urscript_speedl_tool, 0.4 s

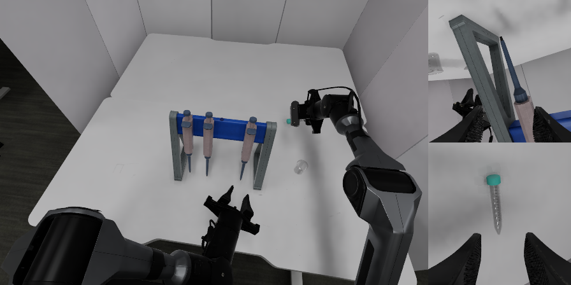R 341 579 537, 8 80 59, -5 -59 81, 37. L 64 554 218, 31 37 88, -86 -28 43, 40. Camera 710, 0 82 58, 100 0 0

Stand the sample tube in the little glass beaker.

speedl(in_tool([0.010, -0.012, 0.114, -0.08, 0.05, -0.13]), a=5) # right
rq_move(165) # right
speedl(in_tool([0.000, 0.001, 0.001, 0.00, 0.00, 0.00]), a=5) # left
rq_move(149) # left
